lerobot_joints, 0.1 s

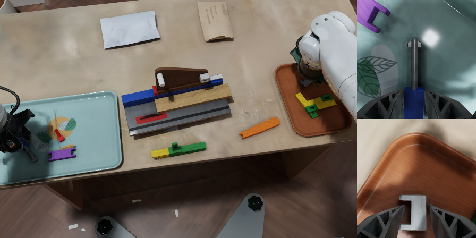R joints -37 -55 39 -46 123 23 -69, 545 -401 19, 17 -26 -95, -84 -54 0, 26. L joints 27 -35 -7 -60 30 -45 -58, 458 413 19, 1 0 -100, -58 81 -1, 21. Camera 87 43 824, 43 -6 -90, -14 -99 0
{"right_j1.pos": -36.8, "right_j2.pos": -55.3, "right_j3.pos": 38.7, "right_j4.pos": -45.6, "right_j5.pos": 122.8, "right_j6.pos": 22.9, "right_j7.pos": -69.1, "right_grip.pos": 33, "left_j1.pos": 27.1, "left_j2.pos": -35.5, "left_j3.pos": -7.4, "left_j4.pos": -59.7, "left_j5.pos": 30.0, "left_j6.pos": -44.9, "left_j7.pos": -58.1, "left_grip.pos": 27}

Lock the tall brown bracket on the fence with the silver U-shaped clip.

{"right_j1.pos": -38.8, "right_j2.pos": -51.5, "right_j3.pos": 39.1, "right_j4.pos": -53.0, "right_j5.pos": 123.6, "right_j6.pos": 22.8, "right_j7.pos": -69.5, "right_grip.pos": 61, "left_j1.pos": 25.5, "left_j2.pos": -33.6, "left_j3.pos": -7.7, "left_j4.pos": -62.7, "left_j5.pos": 27.0, "left_j6.pos": -44.7, "left_j7.pos": -61.8, "left_grip.pos": 0}
